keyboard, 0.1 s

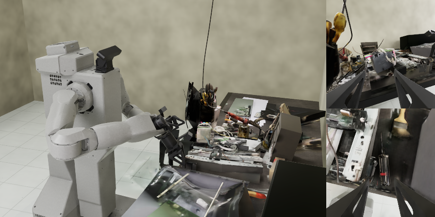R 92 827 1561, 56 82 -13, -11 -8 -99, 54. L 91 793 1917, 81 -22 -54, -53 11 -84, 63. Base. Camera 920, 0 34 94, 100 0 0

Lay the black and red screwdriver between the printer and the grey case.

R> d1 r1 s1
